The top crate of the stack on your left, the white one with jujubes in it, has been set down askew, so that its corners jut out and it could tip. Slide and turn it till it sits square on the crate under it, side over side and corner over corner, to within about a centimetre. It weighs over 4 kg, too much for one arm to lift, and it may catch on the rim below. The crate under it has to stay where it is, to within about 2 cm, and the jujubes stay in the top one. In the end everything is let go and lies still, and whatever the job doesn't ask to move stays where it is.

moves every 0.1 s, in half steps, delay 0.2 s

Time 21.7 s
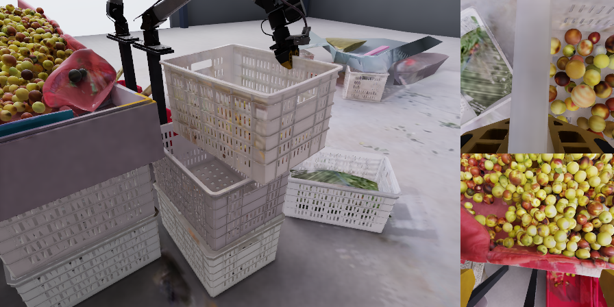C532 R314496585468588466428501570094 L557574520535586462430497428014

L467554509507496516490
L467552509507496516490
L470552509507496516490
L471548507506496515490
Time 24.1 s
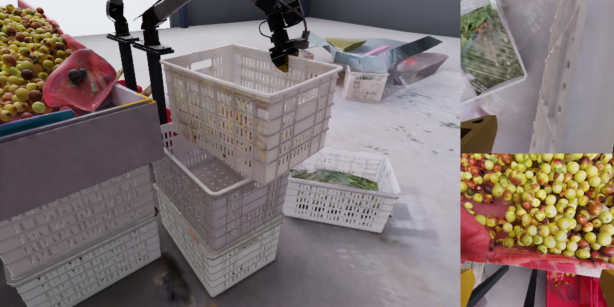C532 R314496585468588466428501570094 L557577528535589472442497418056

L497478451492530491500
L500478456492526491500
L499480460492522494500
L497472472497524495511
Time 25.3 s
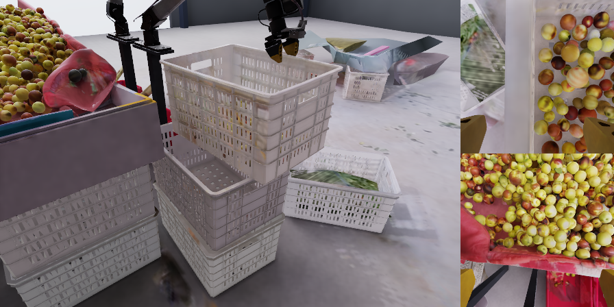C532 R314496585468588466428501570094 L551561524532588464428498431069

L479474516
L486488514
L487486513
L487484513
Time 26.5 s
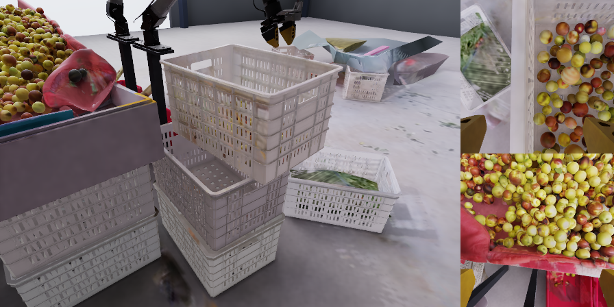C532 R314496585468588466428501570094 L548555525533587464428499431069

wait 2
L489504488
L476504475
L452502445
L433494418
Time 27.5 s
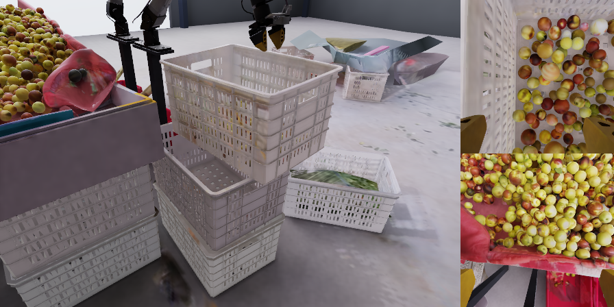C532 R314496585468588466428501570094 L532556511531588464427498432069

L390504407501492498500
L392504411501492498500
L391502415500490497500
L393502416501490496500
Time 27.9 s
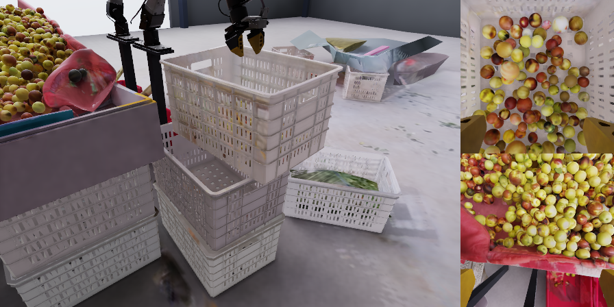C532 R314496585468588466428501570094 L508557492530588464426498433069

L393502422501490496500
L395502423501490496500
L404502434499490494500
L414502441499490494500
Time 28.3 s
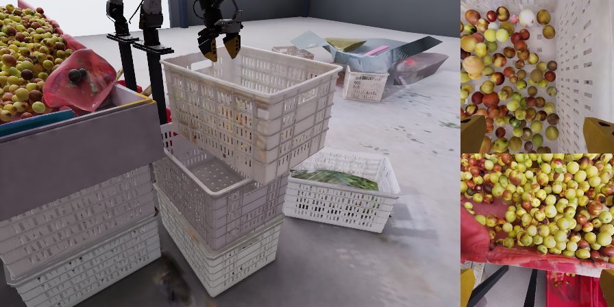C532 R314496585468588466428501570094 L489558478530589465426498433069

L438500459499490494500
L459500471499490494500
L483500483499492494500
L496500492501494496500
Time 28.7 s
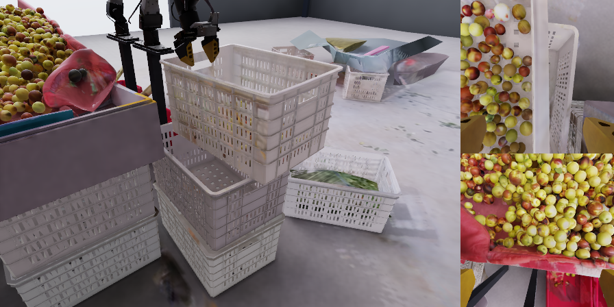C532 R314496585468588466428501570094 L478558472531588465427498432069

L499500494
L499500494
L499500494
L498500493
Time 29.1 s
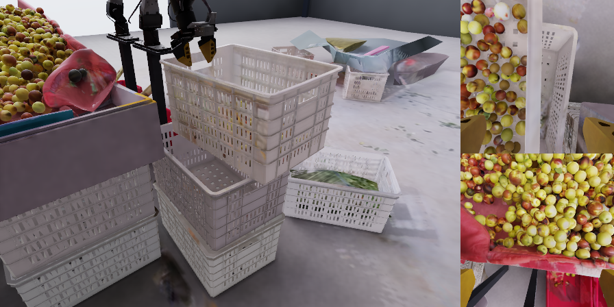C532 R314496585468588466428501570094 L477558472532588466429498430069

L498500493
L498500493
L501500496
L504502495
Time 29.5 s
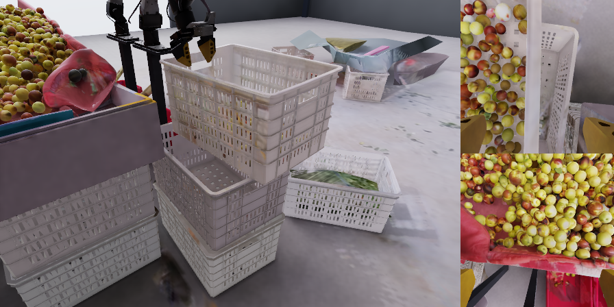C532 R314496585468588466428501570094 L477558471533588466429500430069

L502502494
L501502496
L500504497
L500506500
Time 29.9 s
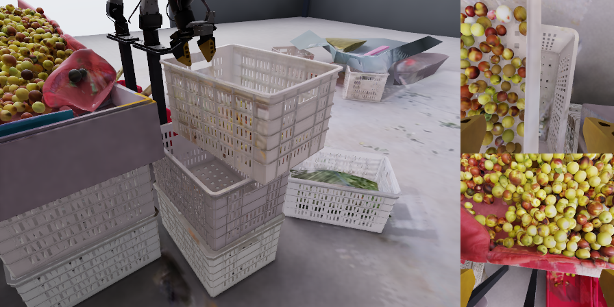C532 R314496585468588466428501570094 L477557471534588466429500430069

L500506500
L511530493
L520554488500504500500
L527578483502504501494
L526590485503504503494
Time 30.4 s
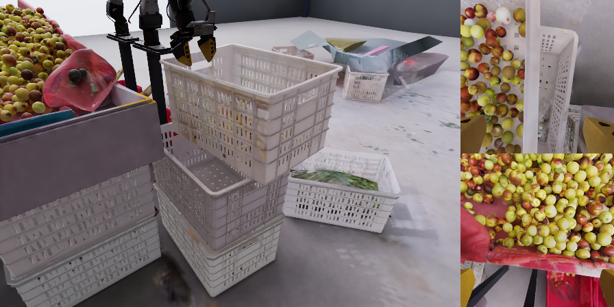C532 R314496585468588466428501570094 L478559469534587465429500430069

L525580489503502503485
L526562490500502503488
L522536489499502502480
L518522491497502500485
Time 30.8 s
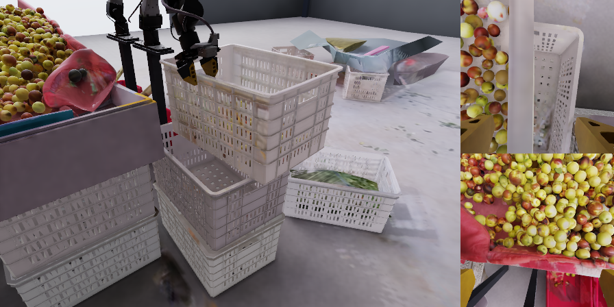C532 R314496585468588466428501570094 L481573466534588467428501430052

L514512496499502502460
L511508499499502502462
L501506493496506505483
L499506492496504505486
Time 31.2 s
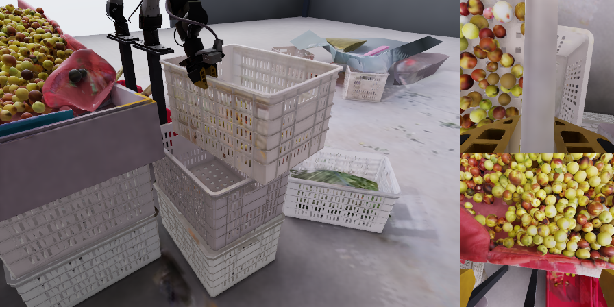C532 R314496585468588466428501570094 L484574467536588468429503429014

L499506492496504505486
L499506492496504505486
L498506490496504505490
L496506489496504505490
L495506491496504505490
L493506489496504505490
L493506489496504505490
L493506489496504505490
L495506491496504505490
L495506491496504505490
L495506491496504505490
L495506491496504505490
L495506491496504505490
L493506489496504505490
L493506489496504505490
L498494493496504502490
L503482500498502499490
L503478500
L506472499497504497490
L504472498495506496490
L503472500495506496490
L500472500497508497490
L496472502497510497490
L490472502497512497490
L483472502497512497490
L476472504497514497490
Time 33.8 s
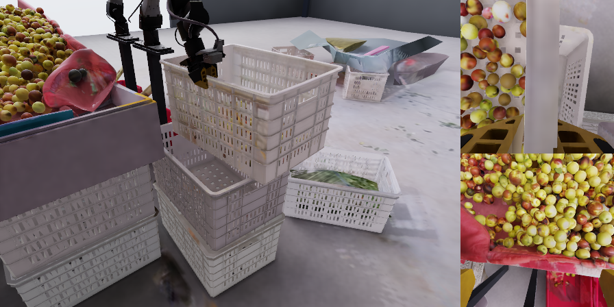C532 R314496585468588466428501570094 L484574467535588468428503430014

L475472505497514497490
L470472509497516497490
L462472508497518497490
L464472509498518499490
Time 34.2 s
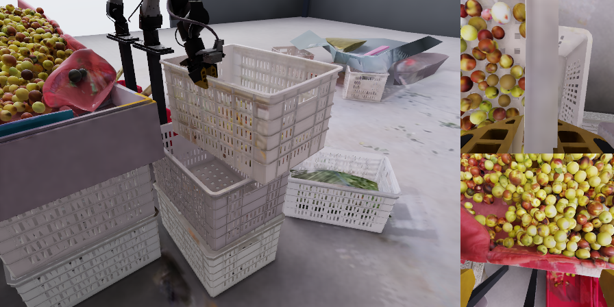C532 R314496585468588466428501570094 L484574467536587466428503431014

L460472508501518498490
L454472509501520498490
L455472510501520498490
L454472509503520500490
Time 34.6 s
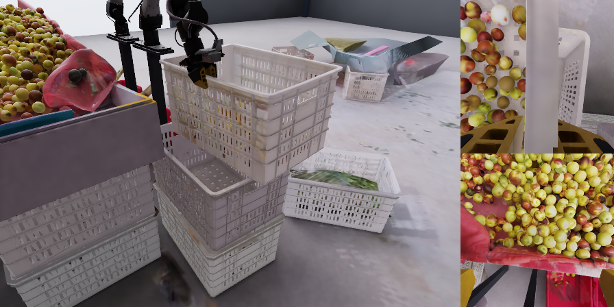C532 R314496585468588466428501570094 L483574467536587465427502431014

L455472507503518500490
L458472507501518498490
L458472507501518498490
L458472507503518500490
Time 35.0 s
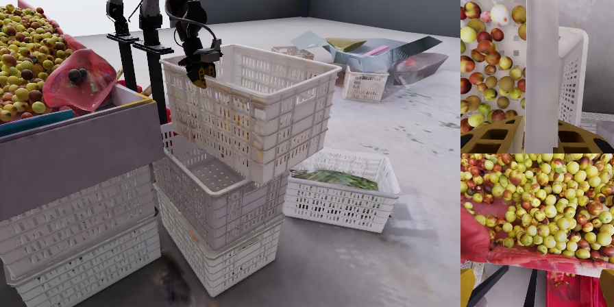C532 R314496585468588466428501570094 L482574467535587464427502432014

L461472506503518500490
L462472505501516498490
L467470502500516497490
L478472498498512499490
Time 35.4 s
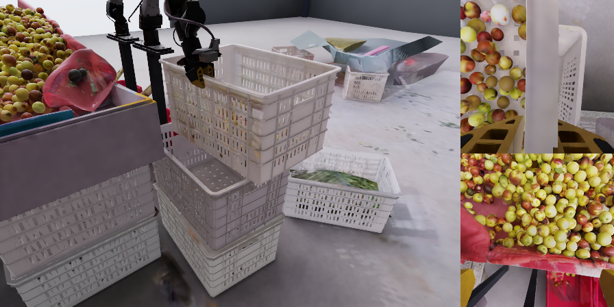C532 R314496585468588466428501570094 L480574468534587464425502434014

L485472496498508499490
L489472494497508497490
L491470492497508497490
L495472491497506497490
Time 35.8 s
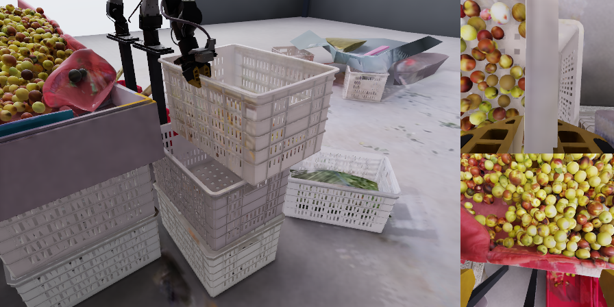C532 R314496585468588466428501570094 L478574469533587464423503436014

L499472489494504498490
L505474488493502496490
L507474488493500496490
L509476486493500496490
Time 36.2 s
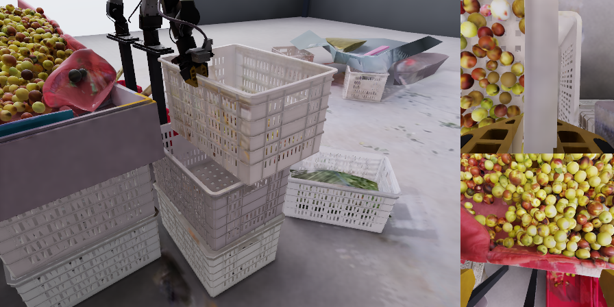C532 R314496585468588466428501570094 L476574470531589466421504438014

L510476485493498496490
L510476485493498496490
L509476486493498496490
L509476486493498496490
L509478486493498496490
L509478486493498496490
L509478486493498496490
L509478486493498496490
L507478488494498498490
L507480488494498498490
L507480488494498498490
L507480488494500498490
L507480488494498498490
L507480488494498498490
L507482488494500498490
L507482488494500498490
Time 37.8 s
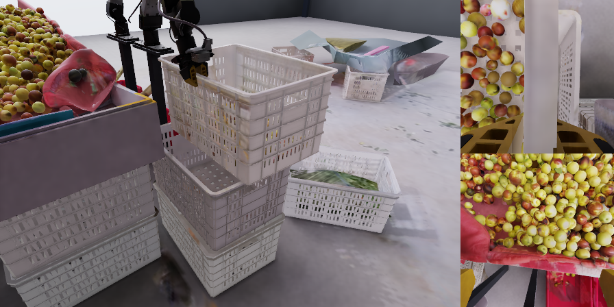C532 R314496585468588466428501570094 L476574471531589466421503438014

L505484488494500498490
L505484488494500498490
L505486488495500496490
L505486488
L505486488
L505486488
L503488490
L503488490
L504490493
L503488490
L499486489
L494484485494504498490
L490482484494506498490
L484482482494506498490
L483482480494508498490
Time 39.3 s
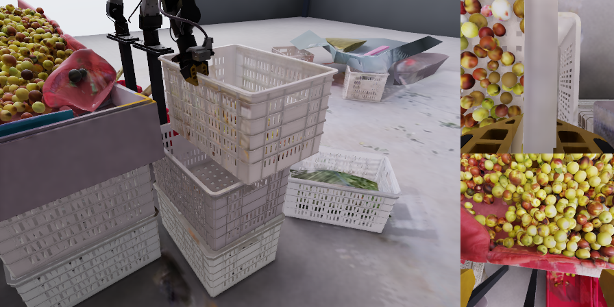C532 R314496585468588466428501570094 L477573470531589465422503438014

L483482483496508499490
L484484482496508499490
L486486483496508499490
L486486483496506499490
